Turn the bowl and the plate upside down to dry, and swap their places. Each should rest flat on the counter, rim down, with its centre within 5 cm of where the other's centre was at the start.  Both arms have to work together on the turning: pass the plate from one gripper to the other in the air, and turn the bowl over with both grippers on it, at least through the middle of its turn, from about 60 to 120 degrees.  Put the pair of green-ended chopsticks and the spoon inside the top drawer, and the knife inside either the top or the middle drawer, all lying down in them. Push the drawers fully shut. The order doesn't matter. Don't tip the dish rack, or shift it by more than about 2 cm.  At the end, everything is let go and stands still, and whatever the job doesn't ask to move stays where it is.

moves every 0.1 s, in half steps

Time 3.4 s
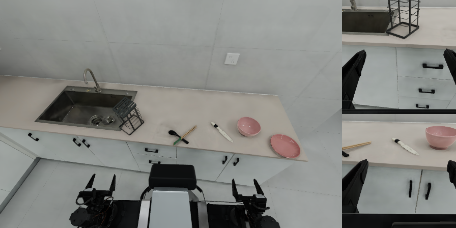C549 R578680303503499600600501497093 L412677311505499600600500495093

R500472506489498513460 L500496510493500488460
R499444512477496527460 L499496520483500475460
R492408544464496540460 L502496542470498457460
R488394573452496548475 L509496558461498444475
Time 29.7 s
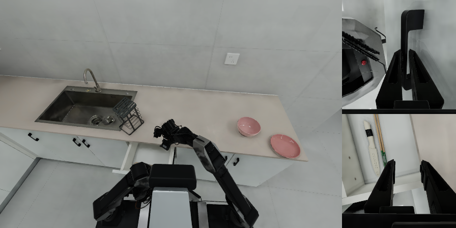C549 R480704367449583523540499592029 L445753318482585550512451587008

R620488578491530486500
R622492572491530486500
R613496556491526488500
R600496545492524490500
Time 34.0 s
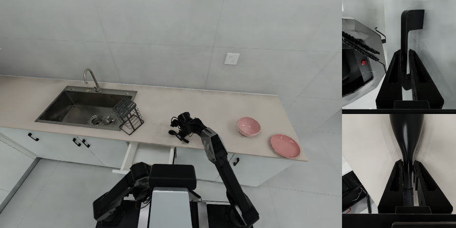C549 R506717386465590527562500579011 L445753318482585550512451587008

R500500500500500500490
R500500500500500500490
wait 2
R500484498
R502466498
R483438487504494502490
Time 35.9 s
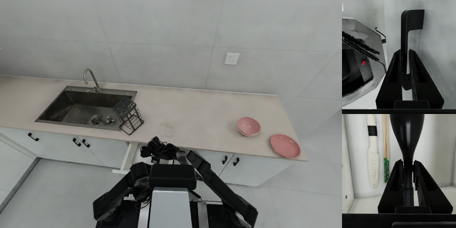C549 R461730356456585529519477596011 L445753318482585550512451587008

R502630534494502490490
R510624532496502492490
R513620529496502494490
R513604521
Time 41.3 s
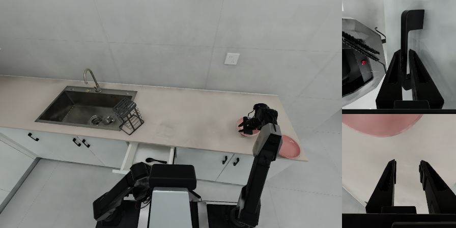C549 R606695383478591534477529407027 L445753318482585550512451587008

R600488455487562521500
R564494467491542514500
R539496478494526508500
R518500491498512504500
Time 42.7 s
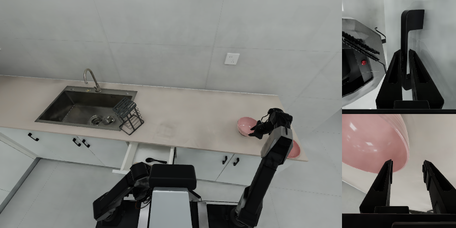C549 R619698378479591535448520417035 L445753318482585550512451587008

R489546515
R487542515
R489536511
R492524508
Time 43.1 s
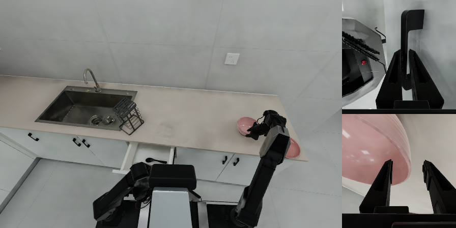C549 R618704380479591535448520417035 L445753318482585550512451587008

R494516504
R496508502
R498504502
hold
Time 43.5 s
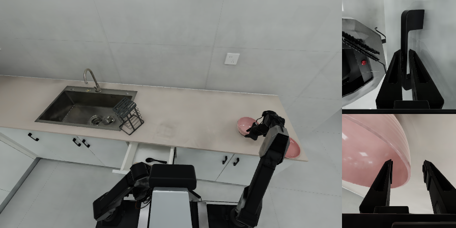C549 R617706381479591535448520417035 L445753318482585550512451587008

hold
hold
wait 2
R500500500500500500465
R502500500500500500465
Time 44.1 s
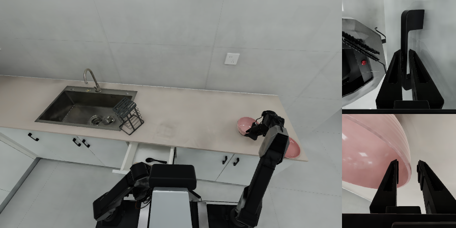C549 R617706381479591535448520417014 L445753318482585550512451587008

R500500500500500500478
R502500500500500500495
R500500500500500500495
R500500500500500500495
L503502514
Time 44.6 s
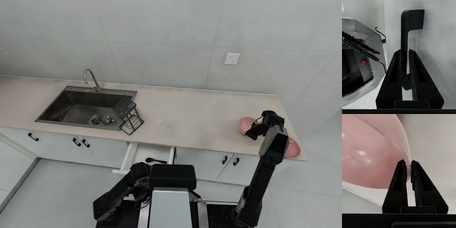C549 R617706381479591535448520417006 L445753318482585550513452587008

L505502528
R500488500 L509504558
R500476502 L514506581
R476454505502492500495 L515506595506496496492
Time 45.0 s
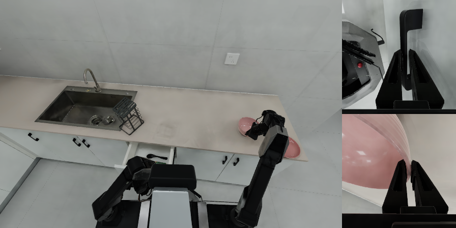C549 R617705380478592533448518416006 L446753326482585550516453587008

R450438506504486498495 L515506599510496496492
R408450501504478498495 L515506599516494495492
R382466496504472498495 L515504603520494495492
R371480480502468500495 L515504605520496495492
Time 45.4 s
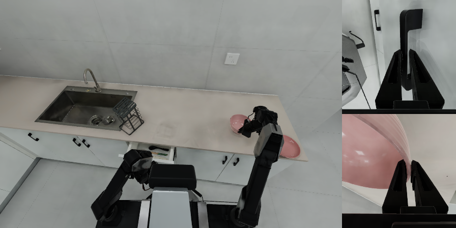C549 R599698380474592530461518410005 L449753346483580557514444582009

R372484470504468500495 L515504605520496495492
R380488456504470500495 L513502599520496495491
R379488448504470500495 L513502593518498495491
R387494440502470500495 L510500580514498497491
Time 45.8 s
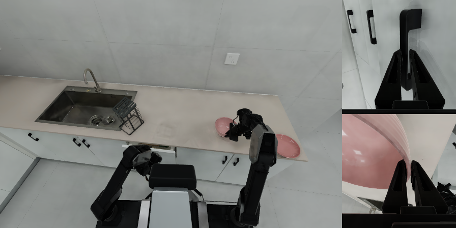C549 R579698373469592525478519404005 L452754362484574565513436576009

R395500435502470500495 L508500572510498498491
R425518448502478500495 L507500562508498498491
R452532462504484500495 L507500556506498500491
R479534481502492500495 L504498544
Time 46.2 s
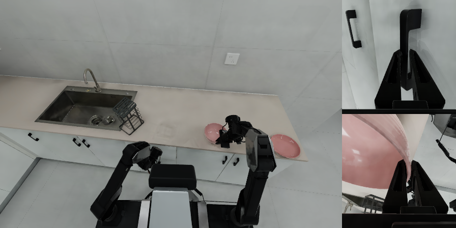C549 R563703363466592520493519402005 L454753374485572568511433573009

R492528490 L502498536
R496514500 L499498524
R498510500 L499498518
R498504500 L498498510
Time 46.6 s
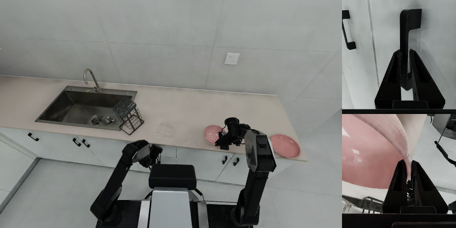C549 R563706363466592520494519402005 L454753377485572568511433573009

L498498508
L498498508
L498498508
L498498508
L498498508
L496498508
L498498508
L498498508
L498498508
L498498508
L498498508
L498498508
R500500498500500500527 L498498508504498500517
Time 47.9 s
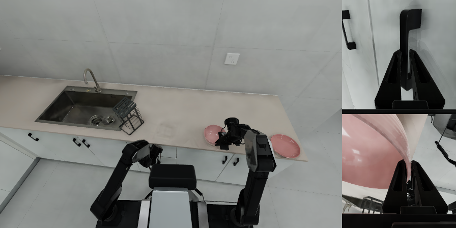C549 R563706363466592521494520402008 L454754377485572568512433573010

R500500498500500500527 L498498506504498500517
R506488498500500500520 L498490494504498500514
R512474499 L501474482
R526448497 L504460458
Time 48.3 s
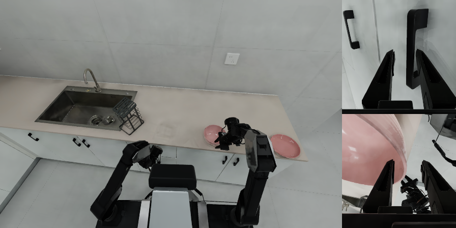C549 R563704361465592518496518402031 L454753374485572568511433574025

R536428494504504500500 L509448439
R577442508512518493500 L515430437502512506500
R609466523515528487500 L521412447504524508500
R639496525515536483500 L531390470508538510500
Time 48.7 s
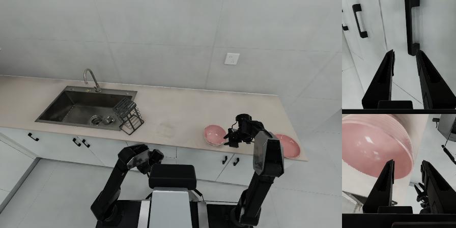C549 R577696363472592528485525404031 L457741363490572569524434571025

R647514525515538481500 L537378484509548514500
R651520513513540479500 L538370490513552515500
R650520501511540479500 L535368486517554515500
R650518489511540481500 L535372484517556517500
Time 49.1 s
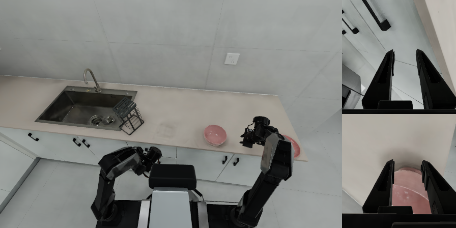C549 R605699366493591541466537413031 L465719359508567574559437551025

R651518478511542481500 L537374484517558519500
R648516465509542480500 L548374490519558519500
R646512457507542480500 L554372493521558519500
R641508445505542480500 L558374495519558519500
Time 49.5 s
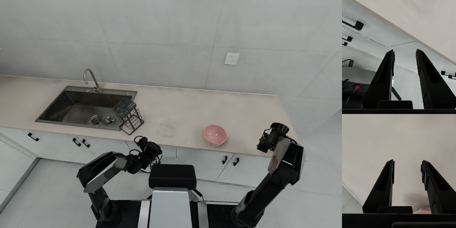C549 R633702360518587545451548427031 L474698356529564571584448513025

R639506437505542478500 L558374495519556517500
R619508432503538482500 L556374495519556517500
R601506435503532486500 L554374493519556517500
R570502452502524490500 L548372490519554515500
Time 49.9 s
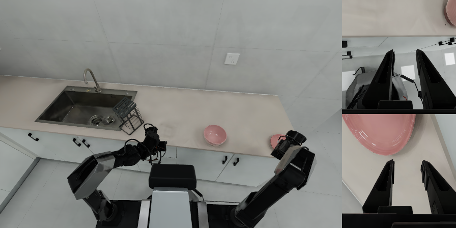C549 R652703350536583542442555440031 L484679354545564562589461475025

R546500466500516492500 L543370486519552513500
R523500483500508496500 L529380481519546511500
R510500492 L521392477518542507500
R508500494 L509424482512528503500
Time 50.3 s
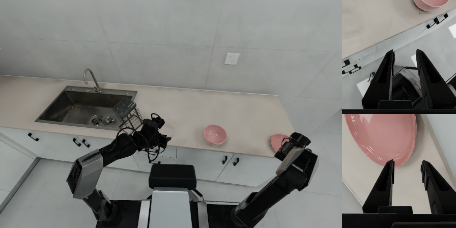C549 R657703347541582540441557443031 L491657349560563549575475439025

R506500494 L503446488510516500500
R508500494 L498472496506506500500
R508498494 L496486500
R506498496 L496492502
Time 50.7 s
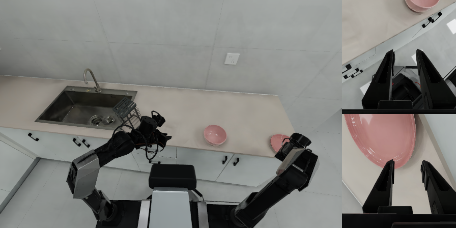C549 R658703346541582540440557444031 L492652348563562547572477434025

L496492502
L496492502
L498496502
hold
R504514500500500500494
R506526502500500500494
R510546503
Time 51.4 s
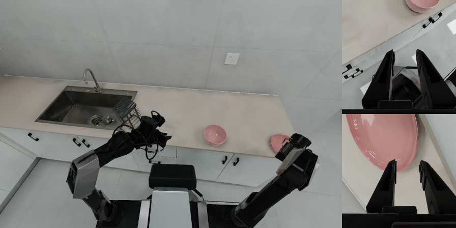C549 R660705347543581540441559445026 L491652348563562548572477435025

R512560507498502502500
R514556509
R510548509
R510534509
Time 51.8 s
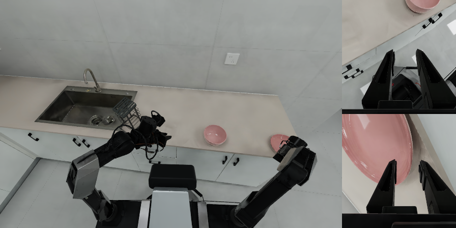C549 R662713348543581539440558445026 L491652348563562548572477435025

R510526509
R508520508
R506512506
R502506504
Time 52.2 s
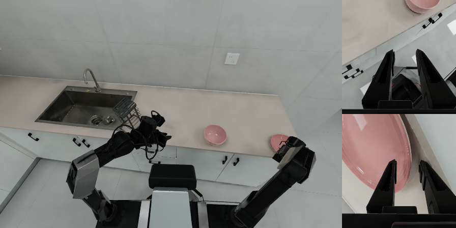C549 R663716349542582539440557445026 L491652348563562548572477435025

hold
hold
hold
R500502502500500500474
R500502502500500500474
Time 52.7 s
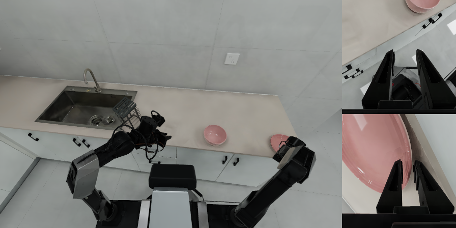C549 R663717350542582539440557445009 L491652348563562548572477435025

R500500502500500500487
R500500502500498500495
R500500500500498500495
R500500500500500500495
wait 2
R496486498
R496470496
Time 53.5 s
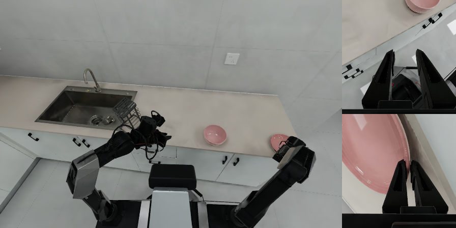C549 R663716349541583538439556444005 L491652348563562548572477435025

R482442501502494498495
R472414507504488494495
R444406533503470486495
R417414558505454480495
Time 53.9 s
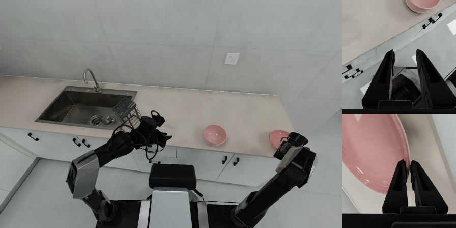C549 R658706350541582541446557438005 L491652348563562548572477435025

R391430569505442478495
R383440566503440476495
R377444560505440476495
R373442554507440476495
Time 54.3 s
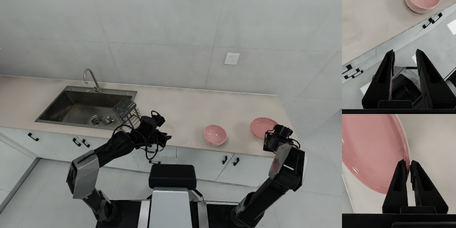C549 R634694364532575558489564424005 L491652348563562548572477435025

R370444543507440474495
R370444535509440474495
R365446525511440473495
R365446517513440473495
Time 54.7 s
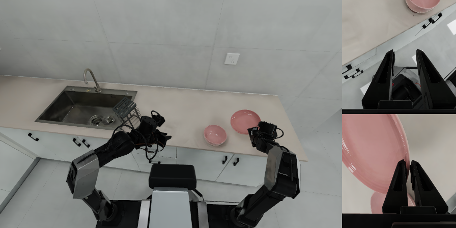C549 R610685370518568571533564431005 L491652348563562548572477435025

R362446505515440473495
R362446497515440473495
R361448485517438473495
R363450479521438473495
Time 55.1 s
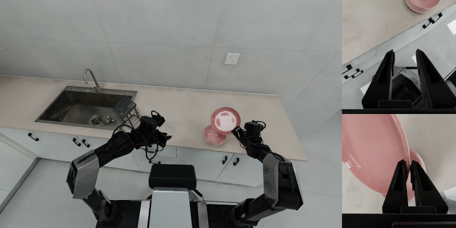C549 R584677369498560580569559458005 L491652348563562548572477435025

R366452465523440473495
R368452457523440473495
R371452444527440473495
R375452438529440475495
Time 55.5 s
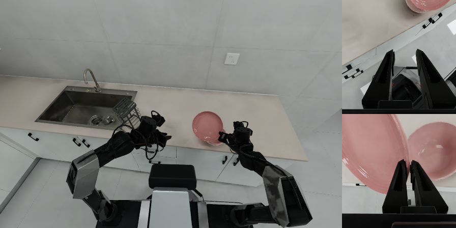C549 R559670361476550583590544499005 L491652348563562548572477435025

R384458430529442477495
R390460427527446479495
R411464442521464487495
R430468459514478495495
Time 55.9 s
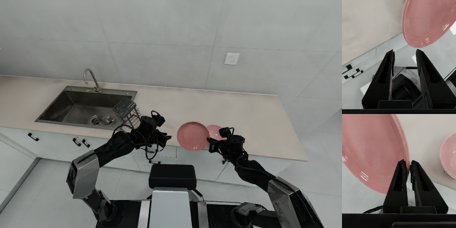C549 R540664349457543579590530532005 L491652348563562548572477435025

R455478478508490500495
R469482488504494500495
R486486495
R494490498
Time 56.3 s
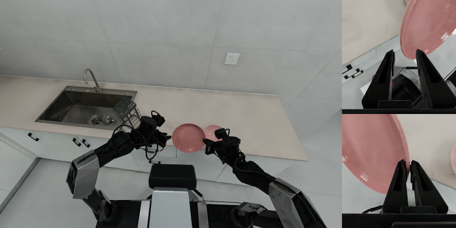C549 R535662347454542579589529536005 L491652348563562548572477435025

R498494498
R498496498
R498496498
R498494498
R500496500
R500496500
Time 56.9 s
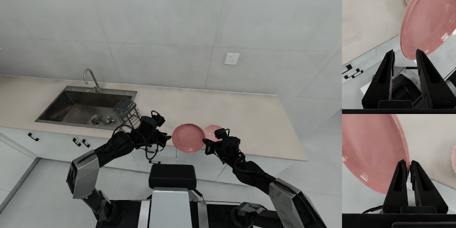C549 R535662347454542579589529536005 L491652348563562548572477435025

hold
hold
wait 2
L506508506500498500507
L512516509500498500507
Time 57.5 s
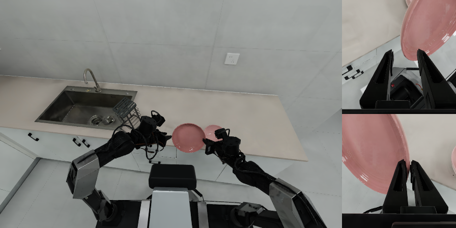C549 R535661347454541579589529537005 L492652348563561549572477435030

L521528515
L527538521
L527538521
L523530517
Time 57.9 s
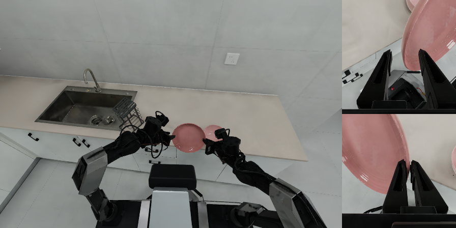C549 R535661347454541579589529537005 L496657352563561549573477435032

L515518511
L510512507
L506508504
L504504502
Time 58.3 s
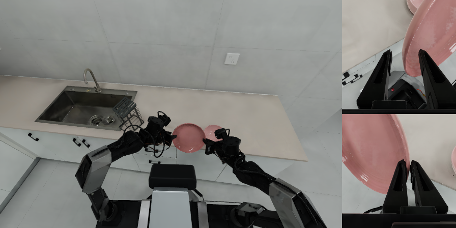C549 R535661347454541579589529537005 L498659353563561549573478435032

hold
hold
L502504500
L502504498
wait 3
L500500500500498500467
L500500500500498500467
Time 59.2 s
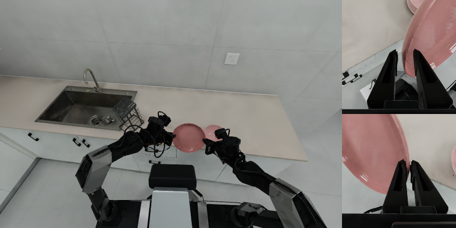C549 R535661347454541579589529537005 L498659353562561549573477436012

L500500500500500500481
L500500500500500500495
L500500500500500500495
L500500500500500500495
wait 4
R500500500500500500535
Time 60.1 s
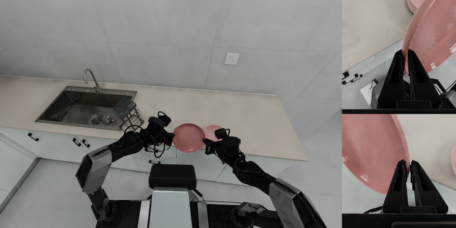C549 R535661347454541579588529537009 L498659353562561549573478436005

R500498498500500500535
R505496488498500500526
R511490479498500500507
R520472463506498498500
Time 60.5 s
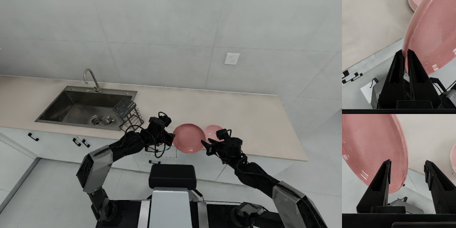C549 R536660345454541579589529537039 L498661353561562549573478436005

R527460449514494495500
R514446461533484486500 L506488508514506497496
R497444480549476480500 L513478515526512493496
R490450493553476475500 L517460521544516490496
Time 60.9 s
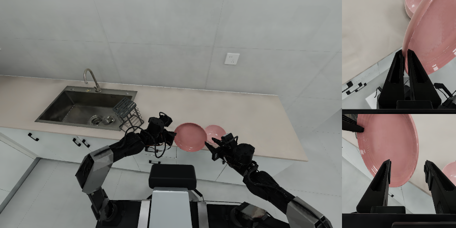C549 R537649339447525581584506553039 L501657355566554552568485429005

R492456492553480473500 L519446523556520489496
R494452490555482475500 L513436519561518487496
R495452486557484475500 L505436516563514487496
R499456482557490473500 L494434506564510491496
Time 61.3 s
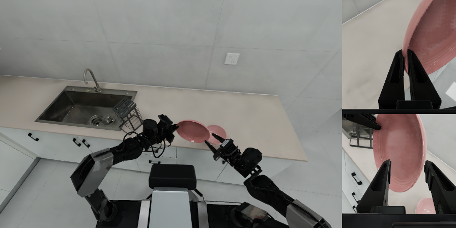C549 R535638336440503580575467558039 L503645359576523561559515420005

R499456480557492473500 L488436501564508493496
R499462478549494478500 L480432493566504491496
R503470482543496482500 L471430487566500491496
R503482486529498487500 L467440480558498493496
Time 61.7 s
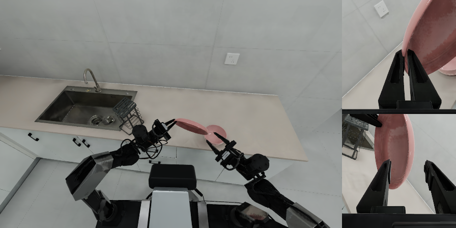C549 R535630332435485575565438544039 L500632357578491562558547433005

R504492492516500491500 L467448478552496493496
R502498496506500496500 L473464483536496494496
L481478489522496497496
R500506502 L490490497510498500496
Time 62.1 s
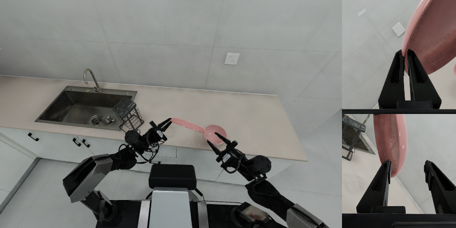C549 R535629331435483574564435541039 L496626354577476560560559446005

R500506502 L494492498
R500506502 L496494500
R500504502 L496496500
R500504502 L496496500
L496496500
L498496500
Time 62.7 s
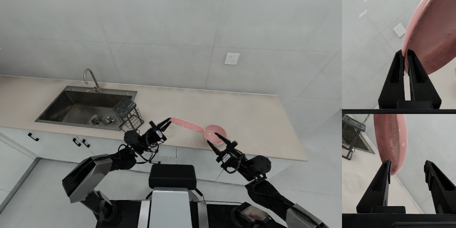C549 R536629331435483574563434541039 L495626354577475559560559447005

hold
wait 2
R493502510498502502500
R483504519498506506500
R470506534496504506500
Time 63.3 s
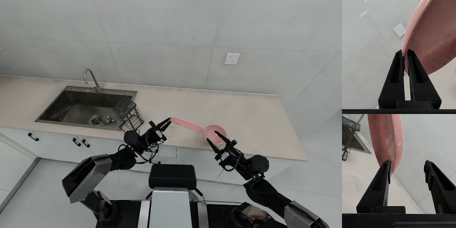C549 R535629334438481576567436538039 L495625354576475559561559447005

R458508542494500504500
R458502548494502502500
R458494546
R462492538
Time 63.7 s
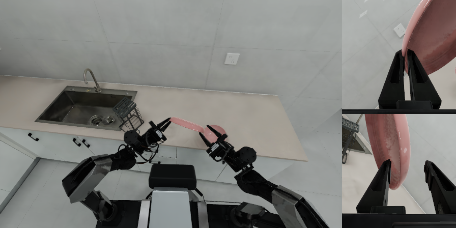C549 R528629342439482577568438539039 L495625354576475559561559447004

R468494536
R475496525
R483496517
R490496506
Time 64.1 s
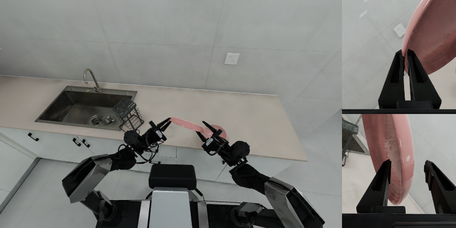C549 R525628346439483577568438539039 L495625354576475559561559447004

R494498502
R496498500
hold
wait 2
R498498500500498500461
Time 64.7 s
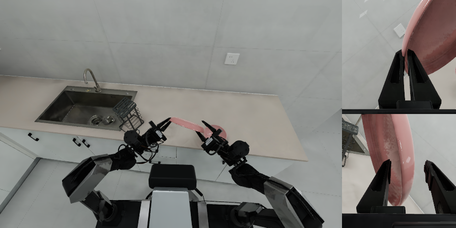C549 R524628347439482577568438539032 L495625354576475559561559447004

R498500500500498500461
R500500500500500500475
R502500502500502500487
R502500502500502500487
